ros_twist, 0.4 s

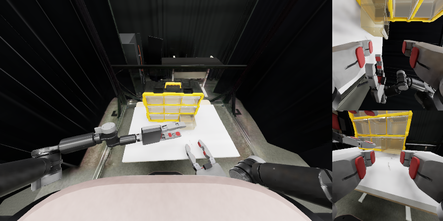R 326 -190 49, 95 29 -9, 29 -96 0, 80. L 396 -110 121, 27 -95 -16, 5 -15 99, 96. Base. Camera 78 -1 681, 66 -1 -75, -1 -100 0

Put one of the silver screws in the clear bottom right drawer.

right_twist: {linear: {x: 0.000, y: 0.000, z: 0.000}, angular: {x: 0.00, y: 0.00, z: 0.00}}
right_gripper: {position: 0.080}
left_twist: {linear: {x: 0.002, y: -0.041, z: -0.016}, angular: {x: 0.02, y: 0.00, z: -0.02}}
left_gripper: {position: 0.096}
cmd_vel: {linear: {x: 0.000, y: 0.000}, angular: {z: 0.000}}
